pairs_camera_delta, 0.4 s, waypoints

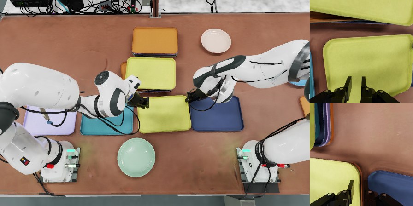R 199 -15 1087, -43 35 83, 90 9 43, 21. L -53 18 1012, 44 32 84, 90 -17 -40, 21. Camera 1043, -1 -36 -93

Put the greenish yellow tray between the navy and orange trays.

R: position x=-3 y=+5 z=+9 rotation rx=-0.8 ry=-0.3 rz=-0.5 grip=+1 | L: position x=+0 y=+0 z=+0 grip=+1
